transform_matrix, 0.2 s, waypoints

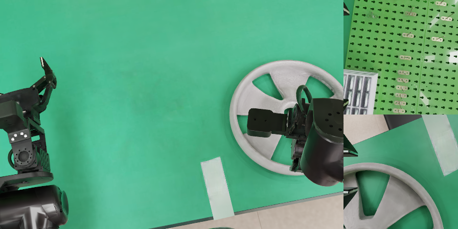R 409 -305 88, 1 0 -100, 95 -31 1, 45. L 641 254 260, 99 8 13, 6 -99 11, 107. Camera 27 32 1233, 42 -7 -91, -15 -99 0
right matrix: 0.311 0.950 0.006 0.409 0.951 -0.311 -0.001 -0.305 0.001 0.006 -1.000 0.088; gripper: 0.045
left matrix: -0.142 0.064 0.988 0.641 0.104 -0.991 0.079 0.254 0.984 0.114 0.134 0.260; gripper: 0.107

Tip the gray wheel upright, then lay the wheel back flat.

right matrix: 0.314 0.949 0.008 0.406 0.949 -0.314 0.002 -0.291 0.004 0.007 -1.000 0.063; gripper: 0.044
